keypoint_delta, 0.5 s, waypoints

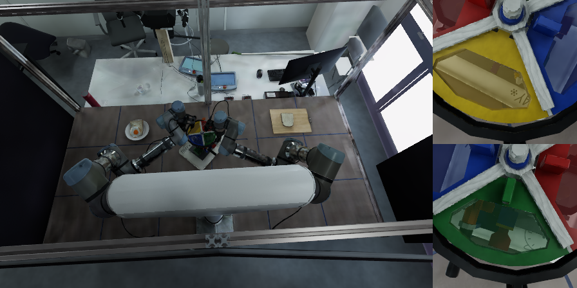R 20 1405 691, -1 100 1, 35 -1 94, 10. L -238 1402 763, -1 100 2, -19 1 -98, 10. Camera 1651, 0 91 42, 100 0 0

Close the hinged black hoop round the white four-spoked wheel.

R496498508505500510496501491 L507499505502499512501499492
